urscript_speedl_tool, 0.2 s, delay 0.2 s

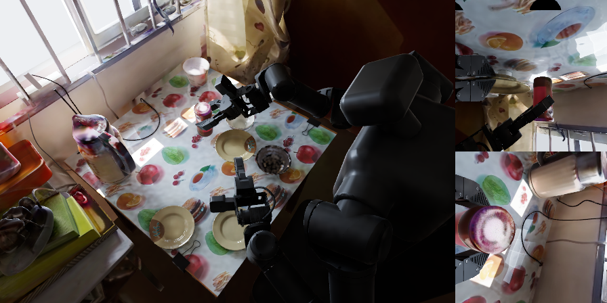R -105 891 761, -78 62 12, 16 0 99, 64. L 32 903 579, -10 33 94, -3 -94 33, 4. Camera 996, 0 82 57, 100 0 0

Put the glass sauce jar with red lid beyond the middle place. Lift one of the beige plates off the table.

speedl(in_tool([0.001, -0.155, 0.008, 0.12, -0.03, -0.10]), a=5) # right
rq_move(141) # right
speedl(in_tool([-0.025, 0.000, -0.017, -0.04, 0.00, -0.01]), a=5) # left
rq_move(255) # left
